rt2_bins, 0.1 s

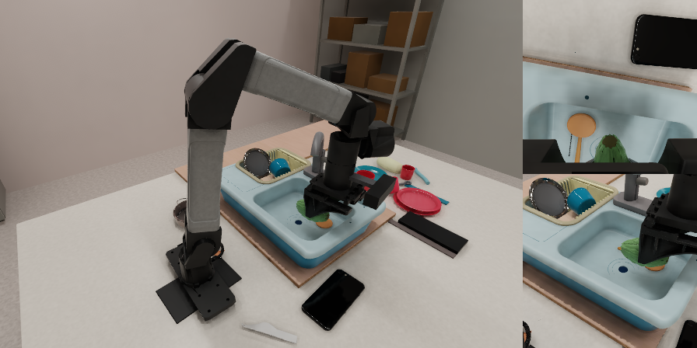R 272 -58 103, -2 1 -100, -97 -23 2, 34. Camera -133 -405 508, 51 69 -51, 80 -59 0

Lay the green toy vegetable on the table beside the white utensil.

0 128 128 128 128 128 128 183
